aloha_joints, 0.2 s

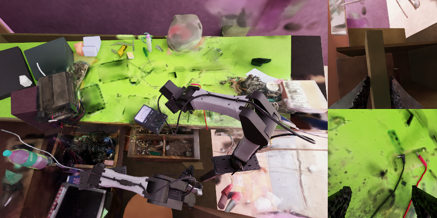R joints 47 99 67 -35 26 4, 323 -78 93, 57 -6 -82, 48 -79 39, 80. L joints -108 163 64 58 -64 52, 16 -121 -158, 74 -59 -31, -25 19 -95, 28. Camera -111 24 839, 46 -3 -89, -10 -99 -2
[-1.892, 2.847, 1.115, 1.015, -1.111, 0.899, 0.30, 0.815, 1.730, 1.174, -0.605, 0.459, 0.064, 0.85]

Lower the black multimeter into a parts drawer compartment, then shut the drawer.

[-1.892, 2.853, 1.119, 1.024, -1.113, 0.919, 0.00, 0.982, 1.663, 1.097, -0.611, 0.744, 0.044, 0.91]
